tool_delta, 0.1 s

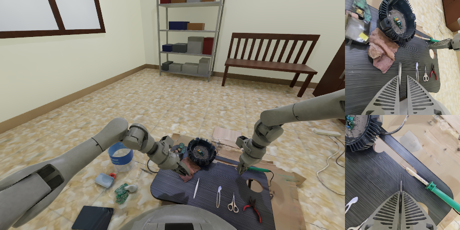R 384 688 479, -3 100 8, 94 0 33, 3. L 71 614 420, 62 78 7, 76 -57 -31, 18. Base. Camera 728, 0 54 84, 100 -1 0

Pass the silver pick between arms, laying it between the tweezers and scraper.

R496494490502499503497 L501504505500500500501 B500500500
